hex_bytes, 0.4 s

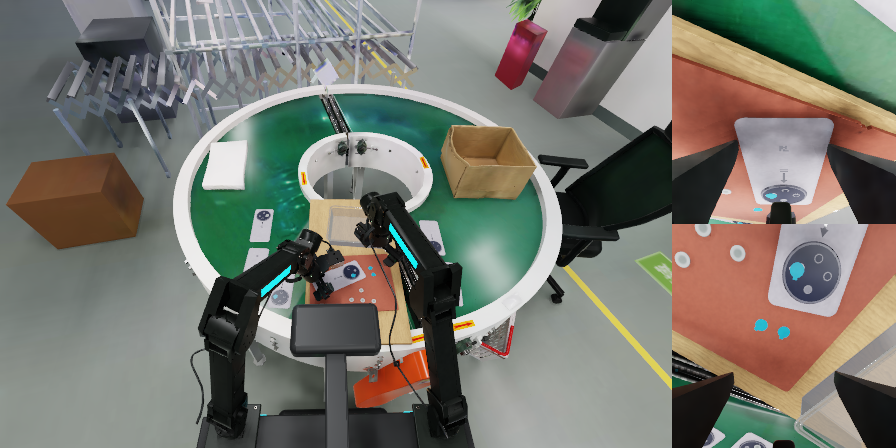R 146 792 545, 5 99 9, -64 -3 77, 83. L -19 851 475, 36 92 17, -45 1 89, 73. Camera 922, 2 76 64, 100 -2 0

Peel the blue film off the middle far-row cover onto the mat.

A3F85584F84D8849880007FF8007FE7FD7F48014E1
